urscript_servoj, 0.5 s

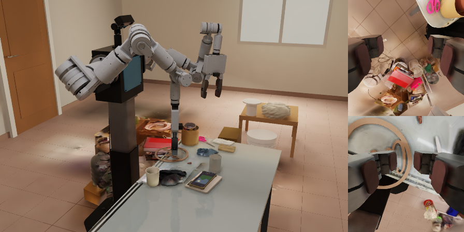R joints -135 -102 -56 94 -21 44 27, 365 -80 59, -2 1 -100, 31 -95 -2, 45. L joints -150 -73 112 -106 -71 149 -22, 438 444 249, -8 -2 -100, -67 -74 7, 102. Camera 939 -1681 895, -32 88 -34, 94 34 0
servoj([-2.3607, -1.7749, -0.9834, 1.6389, -0.3747, 0.7731, 0.4785]) # right
rq_move(142) # right
servoj([-2.6153, -1.2684, 1.9556, -1.8533, -1.2355, 2.6091, -0.3818]) # left
rq_move(0) # left

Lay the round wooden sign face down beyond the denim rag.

servoj([-2.3838, -1.8611, -0.7550, 1.6794, -0.5515, 0.7626, 0.0368]) # right
rq_move(143) # right
